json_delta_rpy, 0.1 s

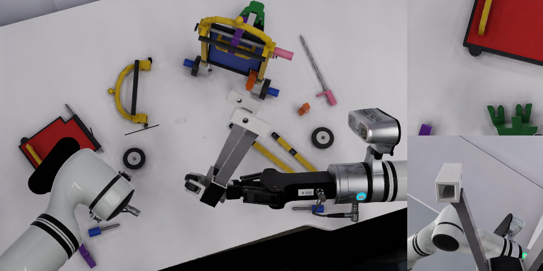R 258 -22 270, 23 97 -4, 51 -15 -85, 14. L 338 178 36, 14 11 -98, 65 -76 1, 44. Camera 163 50 978, 25 -7 -97, -27 -96 0

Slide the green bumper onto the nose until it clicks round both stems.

{"right": {"grip": 0.00}, "left": {"position": {"x": 0.9, "y": 0.2, "z": -4.5}, "grip": 0.58}}
